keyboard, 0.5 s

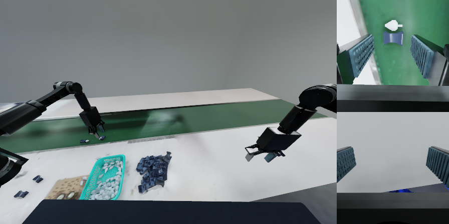R 445 467 272, -1 100 2, 100 1 -5, 84. L -506 507 500, -1 100 0, 2 0 100, 49. Base. Camera 559, 0 54 84, 100 1 0

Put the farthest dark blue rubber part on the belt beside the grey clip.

L> r24 z2
